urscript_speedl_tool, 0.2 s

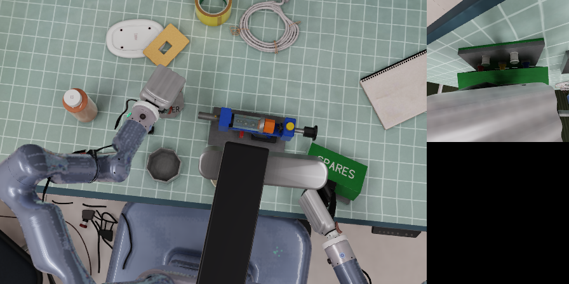R 285 1312 128, 46 62 64, -81 0 58, 0, tips -11 85 138, -27 100 135, -27 76 81, -46 82 80, -63 89 75. L -98 1285 345, 27 96 -5, 44 -8 89, 37, tips 13 65 144, 28 118 142, 26 80 79, 43 82 74, 61 89 69. Camera 1386, 0 98 18, 100 0 0

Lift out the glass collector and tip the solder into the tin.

speedl(in_tool([-0.101, 0.017, 0.026, 0.00, 0.00, 0.00]), a=5) # right
rq_move(255) # right
set_thumb([0.000, 0.000, 0.000]) # right
set_index([0.000, 0.000, 0.000]) # right
set_middle([0.000, 0.000, 0.000]) # right
set_ring([0.000, 0.000, 0.000]) # right
set_little([0.000, 0.000, 0.000]) # right
speedl(in_tool([-0.183, 0.003, -0.099, -0.31, 0.00, -0.05]), a=5) # left
rq_move(136) # left
set_thumb([0.000, -0.007, 0.002]) # left
set_index([0.000, 0.006, 0.002]) # left
set_middle([0.000, 0.000, 0.000]) # left
set_ring([0.000, 0.000, 0.000]) # left
set_little([0.000, 0.000, 0.000]) # left
